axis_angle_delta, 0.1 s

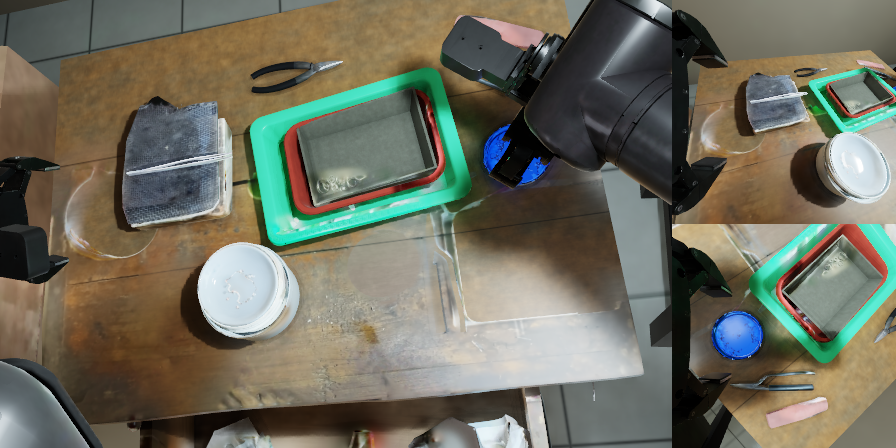R 467 -282 51, 16 21 -97, 79 -62 0, 96. L 436 272 138, 44 -32 -84, -84 19 -51, 107. Camera 119 -219 848, 33 20 -92, -7 -97 -23

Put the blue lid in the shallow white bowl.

right position: 0.2 0.1 -0.6; rotation: 0.60 -0.22 0.77 0.2; gripper: 9.6
left position: 0.0 0.0 0.0
